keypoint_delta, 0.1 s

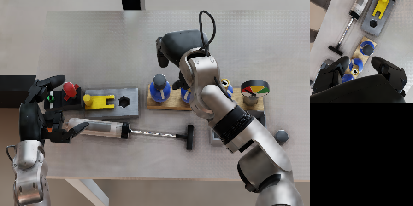R 9 717 368, -23 96 -12, -44 1 90, 44, tips -13 56 130, -14 108 127, -47 42 59. L -187 709 308, 87 2 49, -49 0 87, 96, tips 17 29 123, 16 142 132, 45 42 56. Camera 865, -3 92 39, 100 3 0

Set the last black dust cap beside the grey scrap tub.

R482503506506500495496499503t500500500i500500500 L500500500
